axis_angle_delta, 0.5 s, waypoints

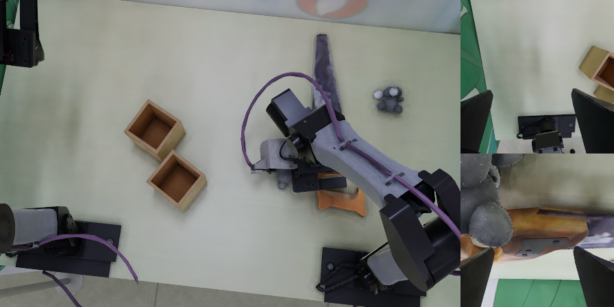R 217 -216 25, 5 -24 -97, 98 18 0, 87. L 277 348 299, 47 -2 -88, -2 -100 1, 87. Camera 11 -20 978, 20 2 -98, 11 -99 0

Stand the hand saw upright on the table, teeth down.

right position: 0.1 1.4 -0.4; rotation: 0.04 -0.26 -0.96 1.1
